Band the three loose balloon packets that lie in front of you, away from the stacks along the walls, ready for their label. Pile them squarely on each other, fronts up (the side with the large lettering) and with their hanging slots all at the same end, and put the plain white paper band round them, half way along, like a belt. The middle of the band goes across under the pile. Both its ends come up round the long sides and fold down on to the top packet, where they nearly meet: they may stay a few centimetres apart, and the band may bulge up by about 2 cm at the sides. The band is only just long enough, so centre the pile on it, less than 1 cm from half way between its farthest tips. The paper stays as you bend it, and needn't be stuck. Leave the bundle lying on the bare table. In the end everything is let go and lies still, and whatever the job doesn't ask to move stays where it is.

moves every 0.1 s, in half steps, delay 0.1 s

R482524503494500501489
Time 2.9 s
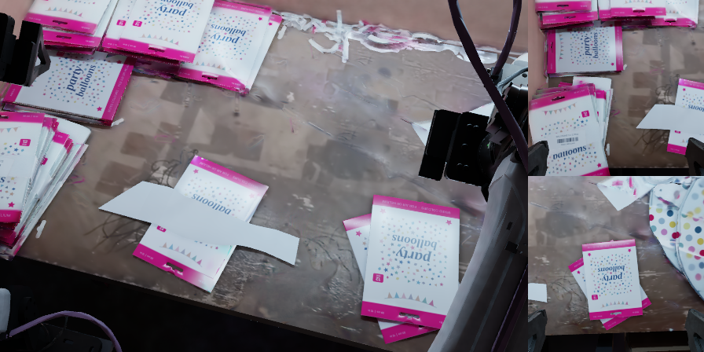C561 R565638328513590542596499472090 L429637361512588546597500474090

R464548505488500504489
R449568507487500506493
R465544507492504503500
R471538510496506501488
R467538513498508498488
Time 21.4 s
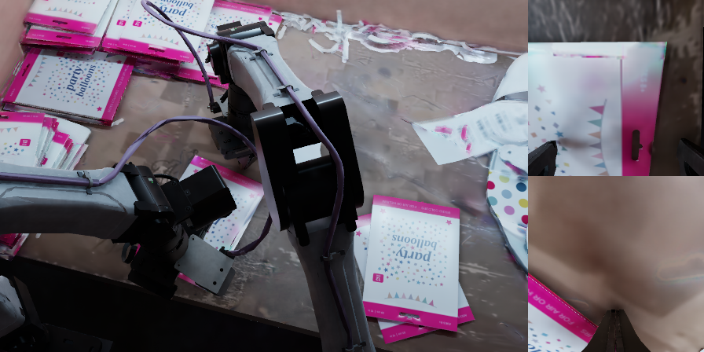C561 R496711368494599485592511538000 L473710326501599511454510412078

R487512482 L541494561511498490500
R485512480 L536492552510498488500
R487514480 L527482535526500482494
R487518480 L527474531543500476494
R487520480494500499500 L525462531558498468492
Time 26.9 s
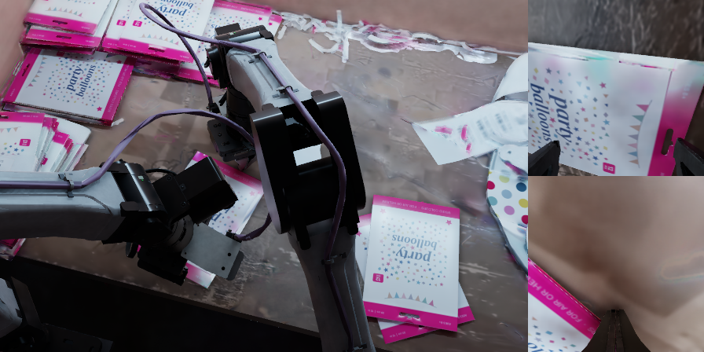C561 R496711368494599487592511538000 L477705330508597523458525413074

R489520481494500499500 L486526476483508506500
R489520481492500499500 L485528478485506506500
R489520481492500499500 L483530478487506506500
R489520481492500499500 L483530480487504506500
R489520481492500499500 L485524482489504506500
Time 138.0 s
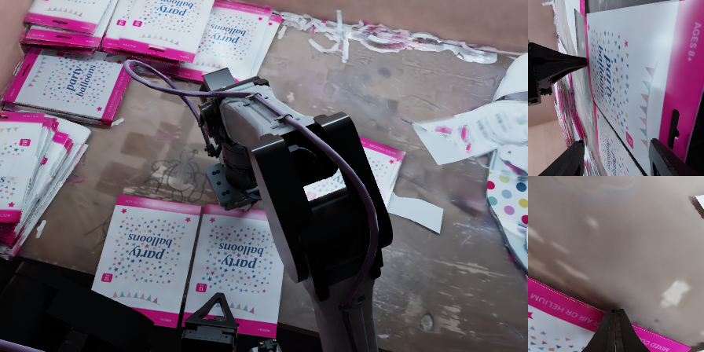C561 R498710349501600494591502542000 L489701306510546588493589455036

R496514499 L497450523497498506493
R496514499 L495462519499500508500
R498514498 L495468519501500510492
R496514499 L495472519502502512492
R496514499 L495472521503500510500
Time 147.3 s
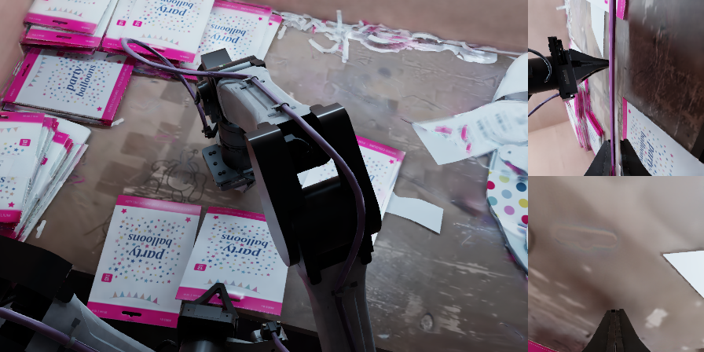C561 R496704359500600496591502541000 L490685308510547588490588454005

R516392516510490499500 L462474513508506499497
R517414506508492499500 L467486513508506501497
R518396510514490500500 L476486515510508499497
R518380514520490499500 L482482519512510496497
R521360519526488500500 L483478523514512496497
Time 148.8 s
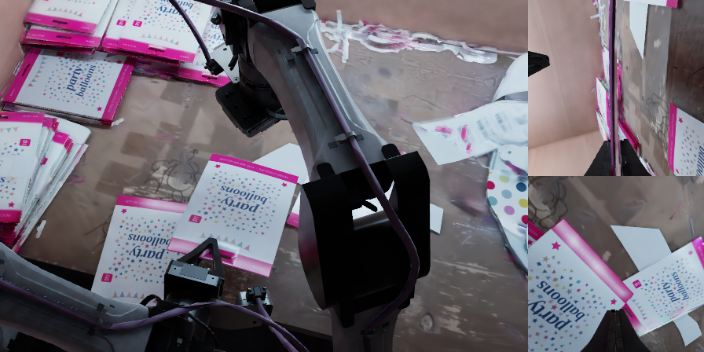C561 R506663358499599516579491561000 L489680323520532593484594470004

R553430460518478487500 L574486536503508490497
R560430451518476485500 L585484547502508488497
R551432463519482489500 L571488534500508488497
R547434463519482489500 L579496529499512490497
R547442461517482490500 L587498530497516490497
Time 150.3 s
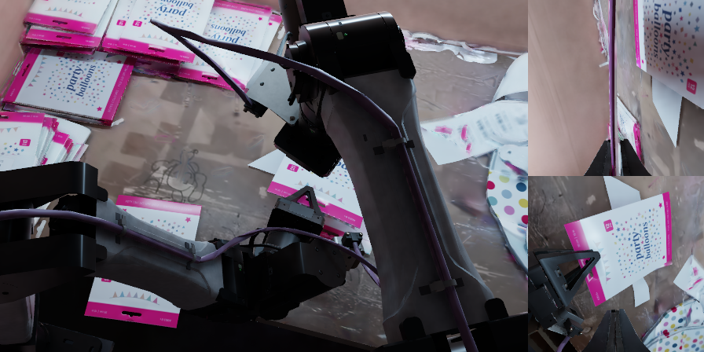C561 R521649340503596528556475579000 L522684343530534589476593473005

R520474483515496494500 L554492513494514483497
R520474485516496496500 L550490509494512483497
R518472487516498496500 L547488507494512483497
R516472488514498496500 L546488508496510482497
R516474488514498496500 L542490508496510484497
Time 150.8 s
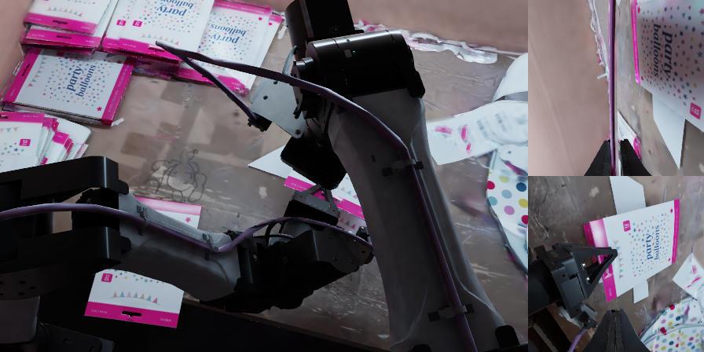C561 R522649337504595530553473580000 L527685345532536588475592471005

R516476488514498496500 L540492509496510484497
R516476488514498496500 L535488507496510482497
R515474492514500496500 L533486503496508482497
R513474494514500496500 L531482502497508482497
R514476496514502496500 L530482500497508482497
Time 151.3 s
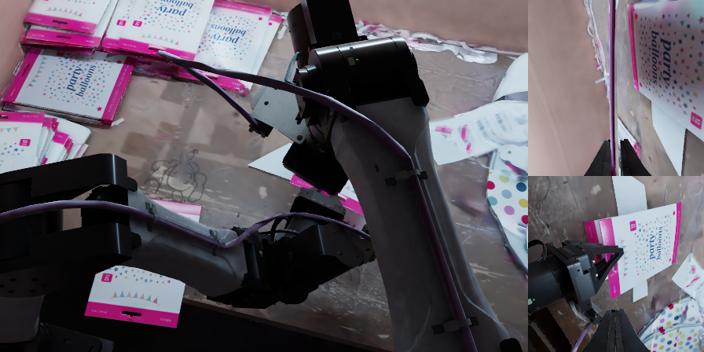C561 R523649336504595530552473581000 L529686346533537587474592471005

R514476496514502498500 L526484500497508482497
R512478496512502498500 L526484500497508482497
R508486499506500499500 L522484501498506484497
R504496501 L516488502498504488497
L512490500499502492497
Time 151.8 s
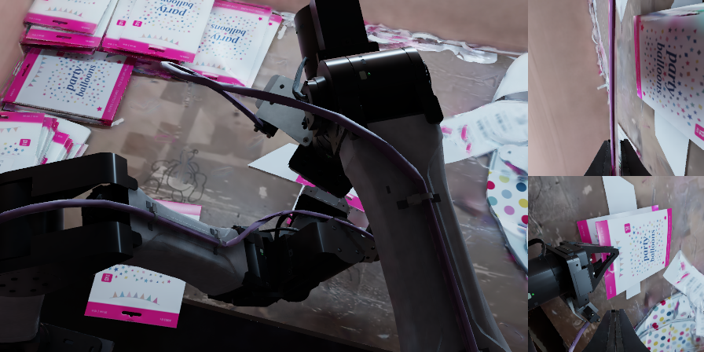C561 R525646335505593535552467579000 L531685346538536585478593470005

L506494501
hold
hold
hold
hold
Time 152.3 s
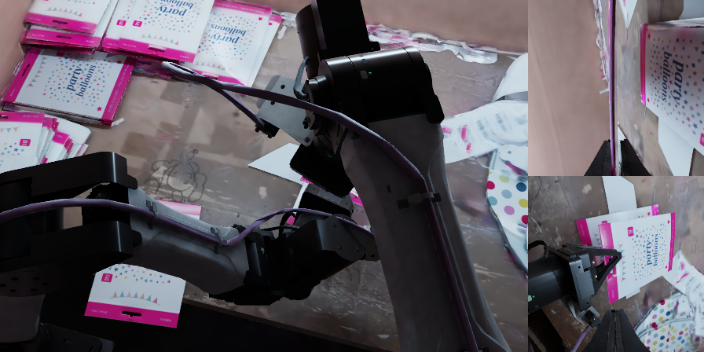C561 R525646335505594535552468579000 L532684346539535585480593470005

hold
hold
R498496500
hold
hold
hold
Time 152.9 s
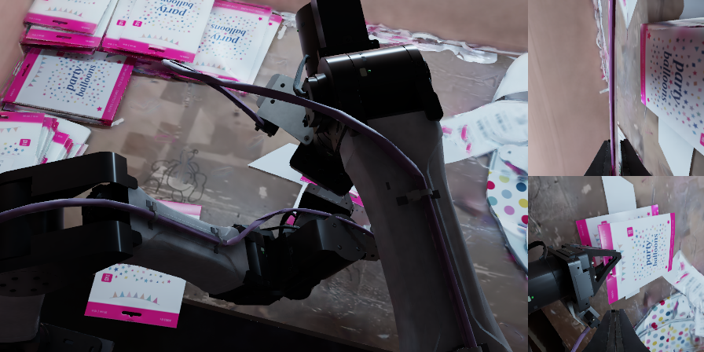C561 R525646336505593535552467579000 L532684346539535585480593470005

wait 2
L494512501
L490520499502498502497
L488522500
L486522500502496500497
L484518500
L486518502502494500497
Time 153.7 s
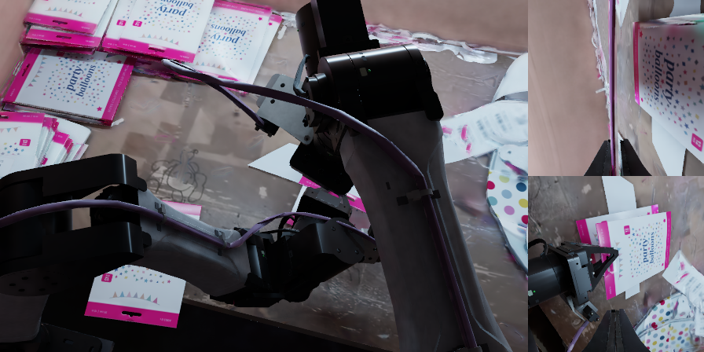C561 R525646336505594535552468579000 L532687347538536585479593470005

L484518502
L484520502
L484514500
L486510500
L488504502
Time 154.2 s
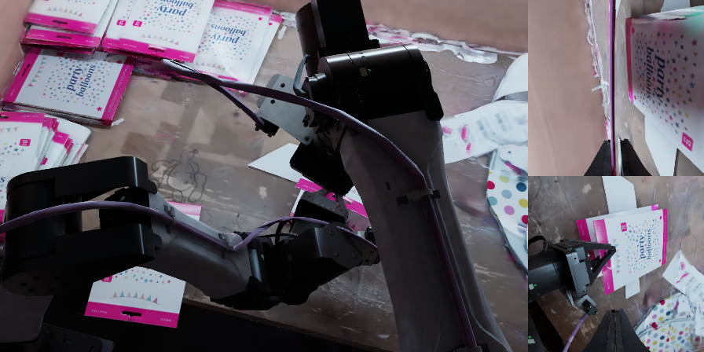C561 R525646336505594535552468579000 L531690347537536586479593470005

L490504501
L490504501
L490504499
L490504499
L494502501
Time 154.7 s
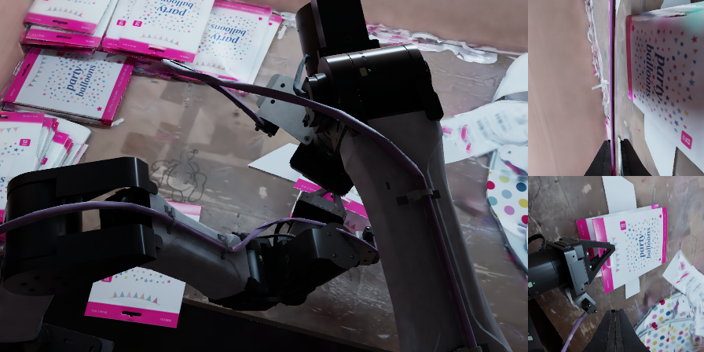C561 R525646336505594535552468579000 L530690347536536586480593470005

hold
hold
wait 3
L498502498498498500497
L498502498
L498512498
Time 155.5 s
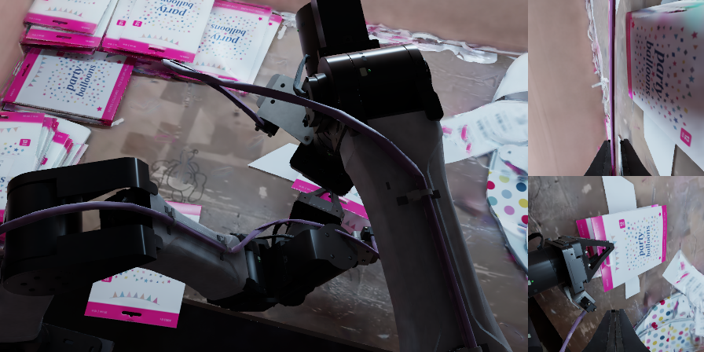C561 R525646336505594535552468579000 L529690347536535586481594470005

L500522498
L500526498
L500522498
L500504502500500498515
L501496504500500498515
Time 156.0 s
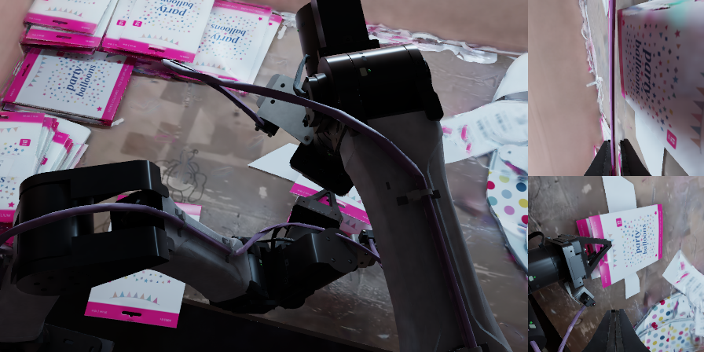C561 R525646336505594535552468579000 L529694347535536587480593469006

L497510494496500503523
L492524487490500503512
L492536483485502506519
L491546479483502510513
L491548479480504513511
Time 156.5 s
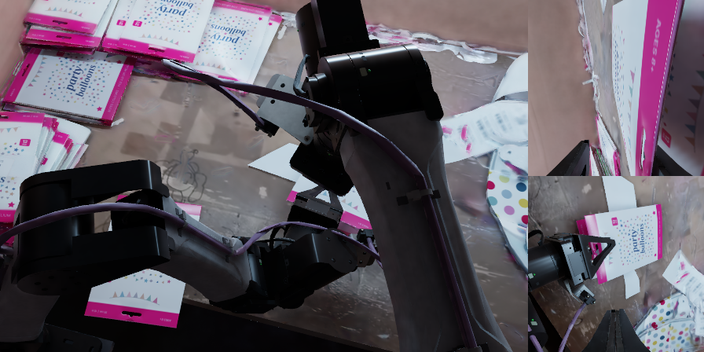C561 R525646336505594535552468579000 L528696347533539586482592466042

L493548479480504513500
L494534473483504510500
L495520464487504508500
L494512456491506505500
L491506451494506503500
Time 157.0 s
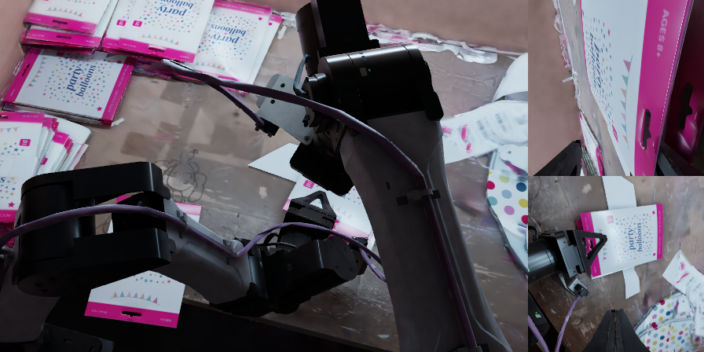C561 R525646336505594535552468579000 L525702343531546583478588459046

L484498456490504503500
L481486462487502506500
L490446475477500509500
L501416482469500512500
L508428485473502510500
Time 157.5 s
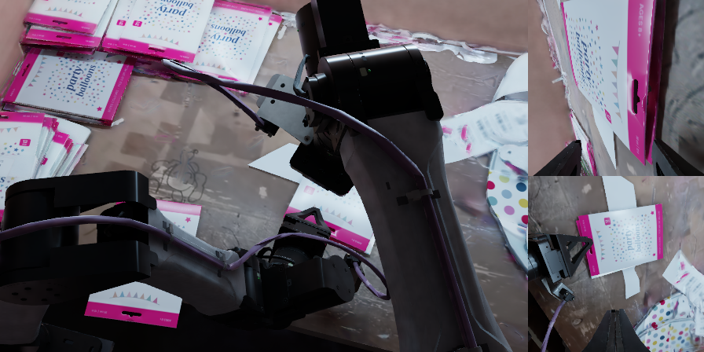C561 R525646336505594535552468579000 L524698338530554579474584452046

L502458484481504509500
L480502487486504514500
L478518489490504516500
L487510492491502509500
L491504493493502507500
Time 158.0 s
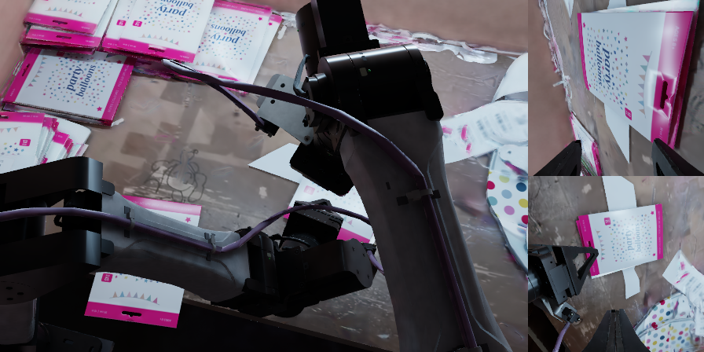C561 R525646336505594535552468579000 L525693336529559575473581447046

L495500495495502505500
L500494498
L504490499
L506486501
L508486501
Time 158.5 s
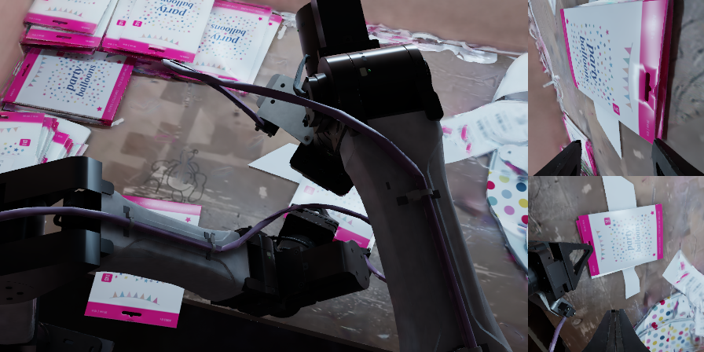C561 R525646336505594535552468579000 L523695335527562573469578445046

L506488501
L506492501
L504496499
L504496499
L502498500
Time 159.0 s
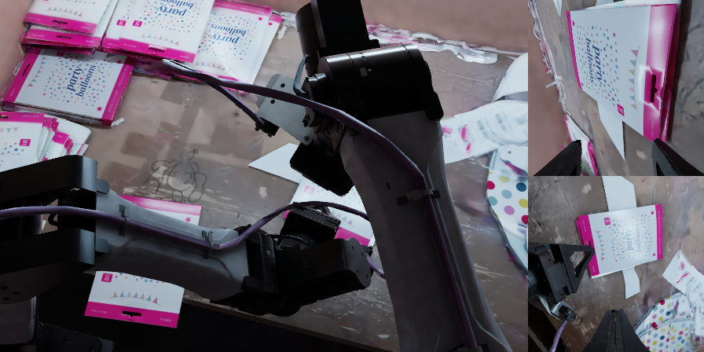C561 R525646336505594535552468579000 L524693336528562573470578445046

hold
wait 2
R479520509496504503500 L471498492500496500500
R458540518491508505500 L441498484502492500500
R443558526487510508500 L414498478502488500500
R454548521491510507500 L425506482503490504500
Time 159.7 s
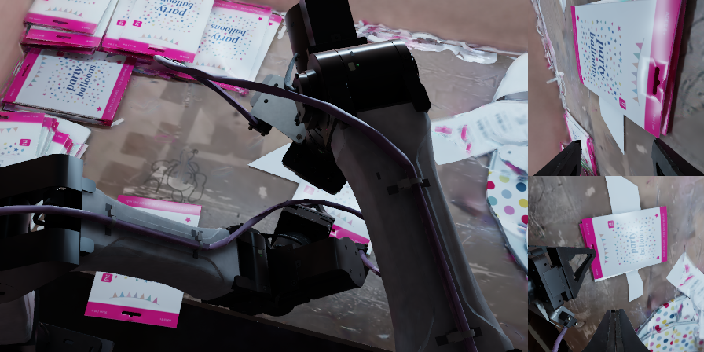C561 R520650338504595531553472580000 L519691334528561574474579444046

R454548521491514509500 L426512478503490506500
R448552519491514511500 L421518473505488505500
R434564521488514512500 L406520465505486507500
R446556516487512510500 L424516474505486507500
R446556516488514512500 L424514476507486507500
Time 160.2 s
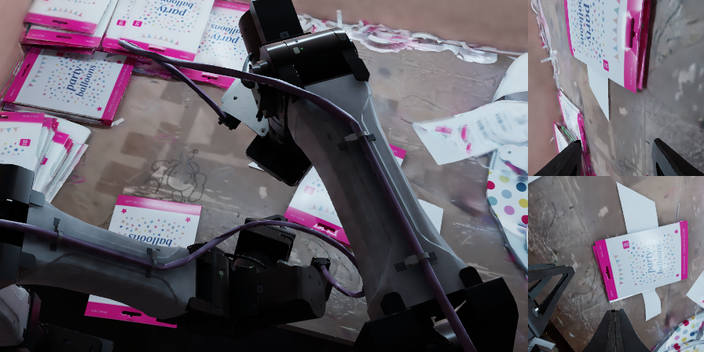C561 R511660343503597524558479579000 L507691328525561575477579444046

R444556516488514512500 L417516473507484507500
R432562518488514514500 L402520467509484509500
R443550514490512512500 L420516475509488507500
R442546516491512511500 L420516479509486507500
R440546519492514513500 L418514475511486507500
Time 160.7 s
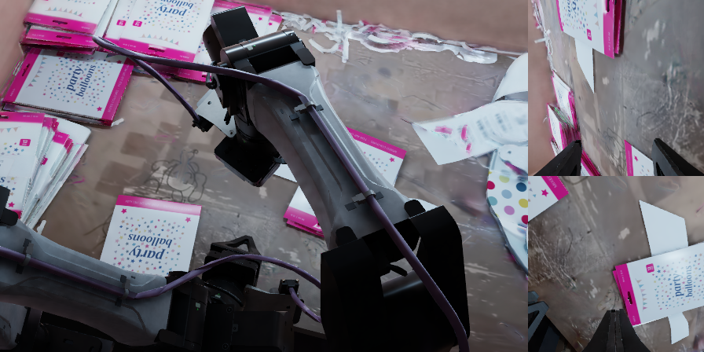C561 R502671346500599516564488576000 L496693321521559578482580443046

R428554522490514514500 L409516468511486507500
R442544516490512512500 L422512479511488507500
R440544517490512512500 L417514485513488508500
R437544515490514514500 L415512482513488506500
R428554518490514514500 L406516477515488508500
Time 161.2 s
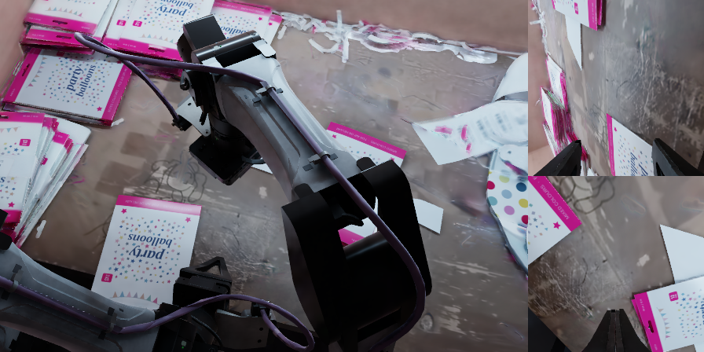C561 R492680350496599510569495572000 L486695314519558579487582444046

R441546510490512512500 L419514485516490510500
R441548510490512512500 L416516492516488512500
R439548513490512514500 L410516490518488512500
R432554516488512514500 L403516487518490512500
R441550508490510512500 L414514492516490514500
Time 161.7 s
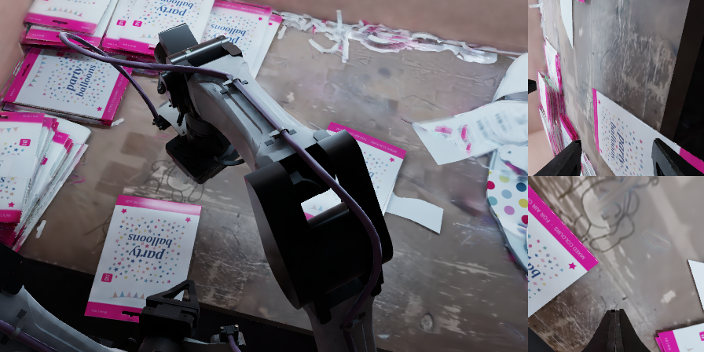C561 R482691354491600504573504568000 L477697306519555582490584446046

R448544505489510510500 L419508501514488512500
R454534502491510509500 L426506504514488512500
R456528504491508509500 L428504504514490514500
R460530502491508507500 L432502507517492518500
R467526497491506507500 L437498513517492518500
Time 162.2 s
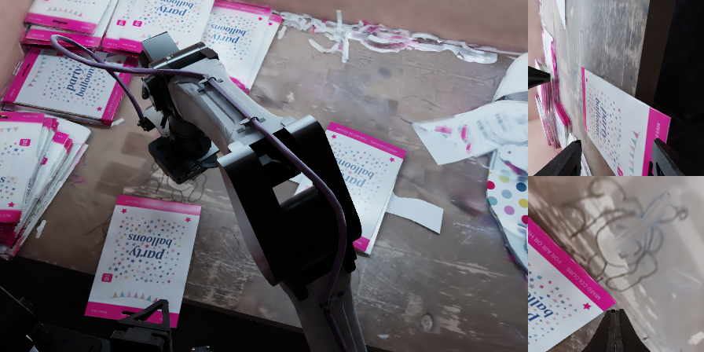C561 R474698356488599500576509564000 L469700301517554582495584446046

R471524496493506505500 L442496516517492518500
R475520493493504505500 L446494518517494518500
R475518495495504505500 L448494519517494520500
R475520495495504505500 L448492519519496520500
R477520495495504505500 L448492519519496520500
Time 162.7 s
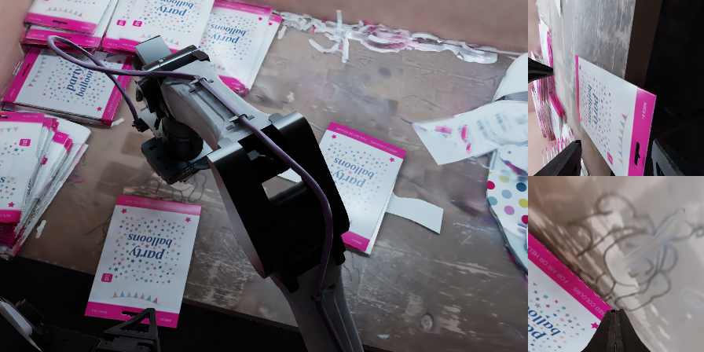C561 R471701357486599499577512562000 L465701299516554583497584446046

R479518495495502505500 L453490523519498520500
R483512492494502503500 L457488526519496520500
R487508492 L462486530519498522500
R489506491 L466484529519498522500
R490508489 L466484529519500522500
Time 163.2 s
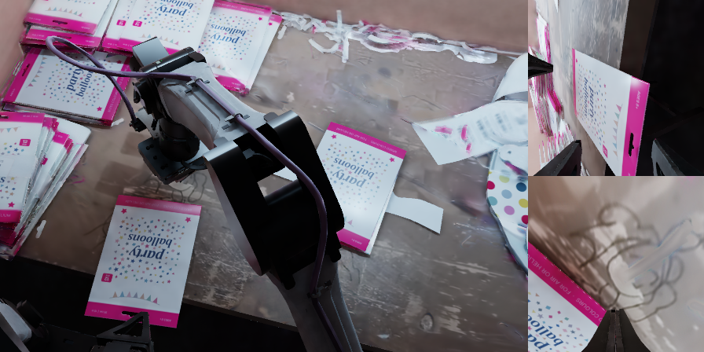C561 R470702358485599499578513561000 L464702298515554583498584446046

R490510487494500501500 L468484529519500522500
R492508489 L471486524517500520500
R497506490 L480488515512500514500
R499502496 L489490510507500509500
L495494505
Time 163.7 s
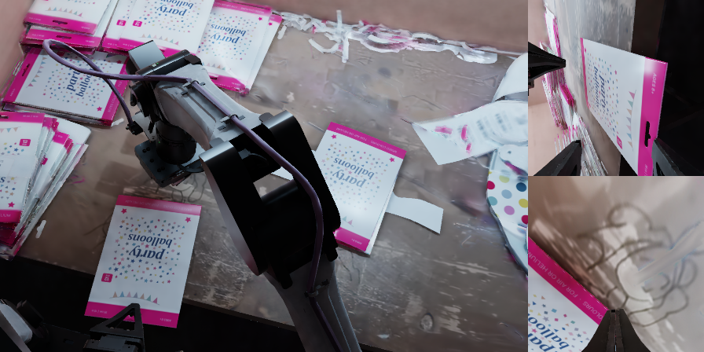C561 R469703357484599497578515561000 L460700301511549587491587452046

L498496502
hold
hold
hold
hold
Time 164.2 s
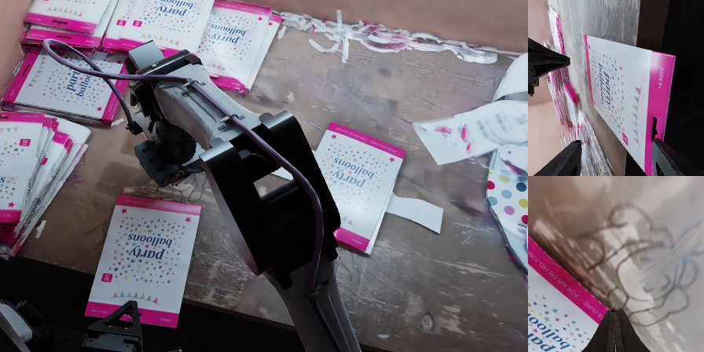C561 R468703357484599497578515561000 L459699302510548587490588453046

R502516498 L502518498
R501534496 L502532498500496498500
R503542492 L502548498
R502548488 L506556497495498495500
R501538490 L511546505493498491500
R497528492 L512534516490498489500
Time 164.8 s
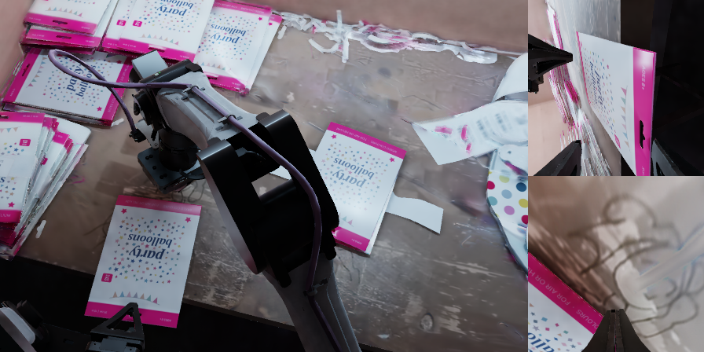C561 R469708355485599496578515561000 L458705303508545589487589456046

R497520492 L515522534493500491500
R499518490 L520516544495504493500
R501516490 L521512535495506493500
R501512492 L520510526497508494505
R500500500 L500500500500500500500
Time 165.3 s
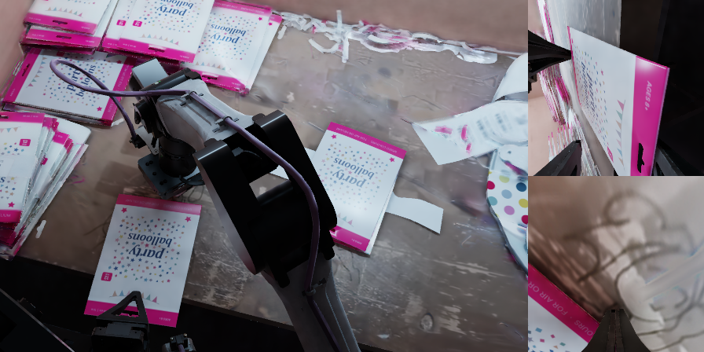C561 R468710355484599496578515561000 L459707307506547588489588454047

L500500500500500500500
L497496490503504506500
L495498497
L494498501
L494498501
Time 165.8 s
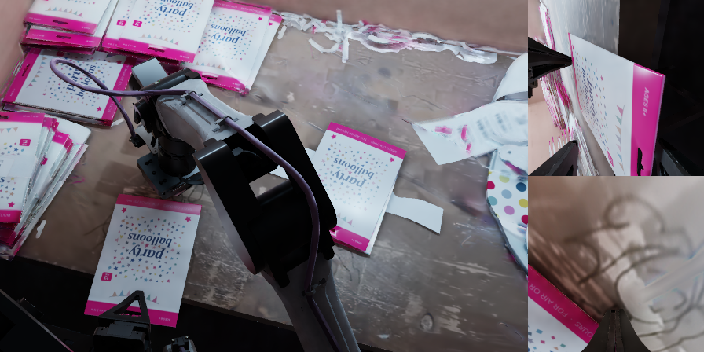C561 R468710355484599497578515561000 L460707307507547588490588453050

R500504498 L500498502498498502500
R501506494502500502500 L508496503494500501500
R501508492 L513494506
R503510490 L516494510
R503508490 L516494512
R503508490 L516492514499506496500
R503508490 L519488509499506492500
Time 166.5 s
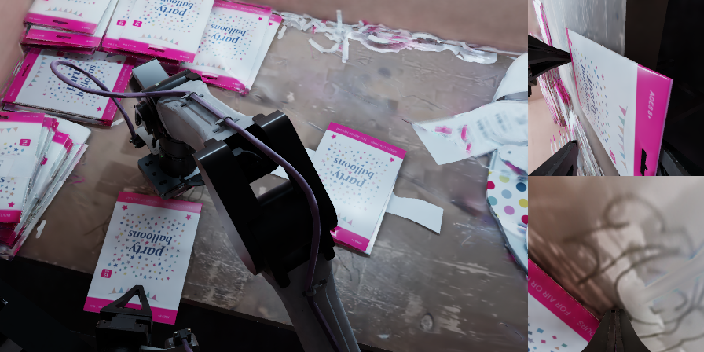C561 R468710355483599497578515561000 L459706310502549587487586451050

R503508490 L523484507499508490500
R503508490 L525474505499508490492
R503508490 L521466505501508490492
R503508490 L519454509503506492489
R503508490 L518448514505506493493
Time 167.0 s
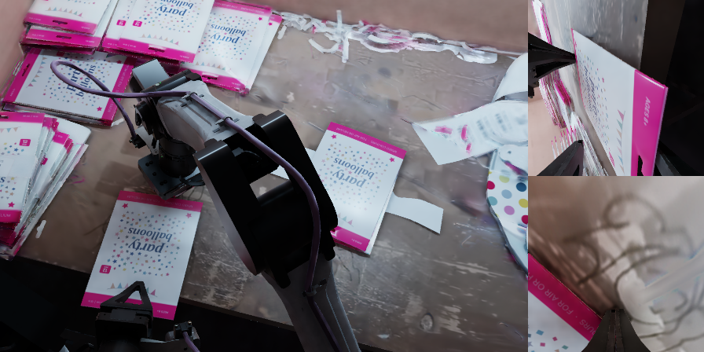C561 R468710355483599497578515561000 L460703310504552586489585449040

R503508490 L518442516505506495489
R503508490 L520440513505508495493
R503508490 L521452509505508495500
R503508490 L520458513505508495492
R503508490 L521464517505506495492
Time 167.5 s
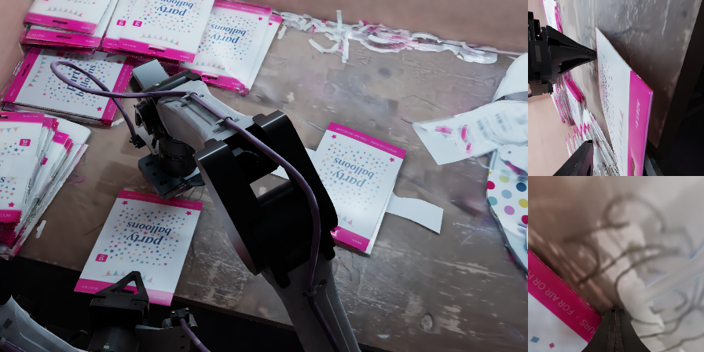C561 R468710355483599497578515561000 L460695312503551586488585449026

R503508490 L523464517503506492500
R503508490 L524466515503508492500
R503508490 L526468513505508491500
R503508490 L525476509505508491500
R503508490 L525484503505506491490
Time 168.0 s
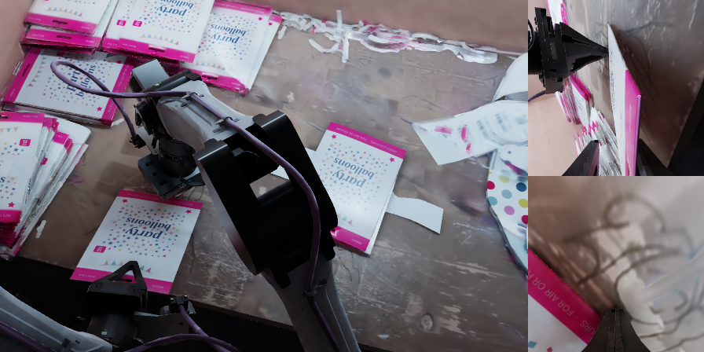C561 R468710355483599497578515561000 L459691315503551586487585449022

R503508490 L526492498505506489490
R503508490 L525498494504506487482
R503508490 L525504492504506487487
R503508490 L525502492502504486500
R504508487 L525502492500504488500
